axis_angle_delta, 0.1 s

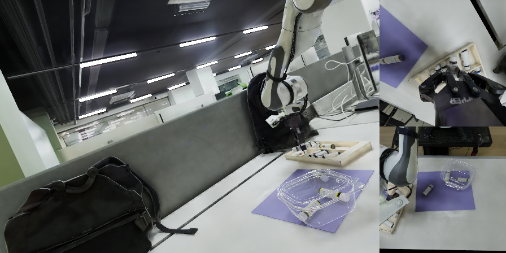R 641 -273 61, 0 -3 -100, 68 -73 2, 22. Camera 70 576 393, 86 -51 -6, -49 -79 -37

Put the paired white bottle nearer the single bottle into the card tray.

position: 0.6 -1.2 0.1; rotation: 0.43 0.11 -0.89 2.7; gripper: 0.0
